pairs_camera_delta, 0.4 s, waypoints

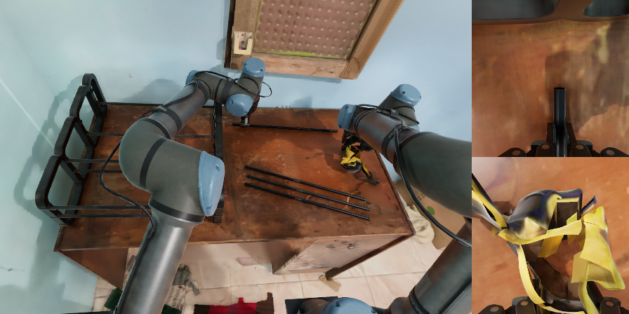R 447 -28 1043, -21 52 83, -95 -32 -5, 45. L 31 -141 1120, -11 47 88, 1 -88 47, 10. Camera 856, 10 -56 -82

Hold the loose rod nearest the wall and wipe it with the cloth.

R: position x=+0 y=+0 z=-1 rotation rx=-0.1 ry=+0.3 rz=+0.5 grip=-39 | L: position x=+0 y=+0 z=+0 rotation rx=-0.1 ry=+0.0 rz=+0.0 grip=-10
